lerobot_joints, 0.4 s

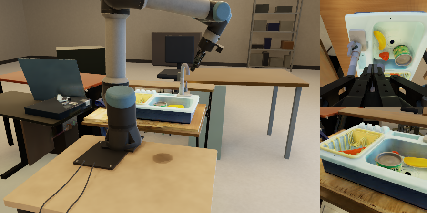R joints -237 -87 97 -77 -75 31, 388 -234 224, 1 46 -89, -100 1 0, 1. Camera -908 -399 456, 92 24 -32, 25 -97 0
{"j1.pos": -237.0, "j2.pos": -86.6, "j3.pos": 96.8, "j4.pos": -76.8, "j5.pos": -75.2, "j6.pos": 30.7, "grip.pos": 1}

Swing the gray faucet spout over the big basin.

{"j1.pos": -236.7, "j2.pos": -90.6, "j3.pos": 100.9, "j4.pos": -77.2, "j5.pos": -75.2, "j6.pos": 30.8, "grip.pos": 0}
